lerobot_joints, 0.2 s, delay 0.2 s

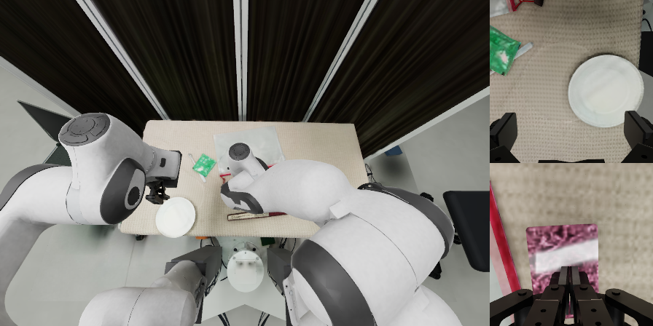R joints 23 23 9 -134 -8 155 83, 427 29 23, -2 -1 -100, -100 -3 2, 1. L joints 0 -40 0 -153 1 112 45, 333 257 307, 0 1 -100, -100 -1 0, 85. Camera 197 10 866, 36 1 -93, 3 -100 0
{"right_j1.pos": 22.9, "right_j2.pos": 23.0, "right_j3.pos": 9.3, "right_j4.pos": -133.6, "right_j5.pos": -8.4, "right_j6.pos": 155.0, "right_j7.pos": 82.6, "right_grip.pos": 2, "left_j1.pos": 0.5, "left_j2.pos": -40.3, "left_j3.pos": 0.2, "left_j4.pos": -152.6, "left_j5.pos": 0.7, "left_j6.pos": 112.2, "left_j7.pos": 44.9, "left_grip.pos": 100}

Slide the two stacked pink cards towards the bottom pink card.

{"right_j1.pos": 18.4, "right_j2.pos": 22.6, "right_j3.pos": 8.3, "right_j4.pos": -138.1, "right_j5.pos": -9.2, "right_j6.pos": 160.4, "right_j7.pos": 78.2, "right_grip.pos": 0, "left_j1.pos": 0.5, "left_j2.pos": -40.3, "left_j3.pos": 0.2, "left_j4.pos": -152.6, "left_j5.pos": 0.7, "left_j6.pos": 112.2, "left_j7.pos": 44.9, "left_grip.pos": 100}
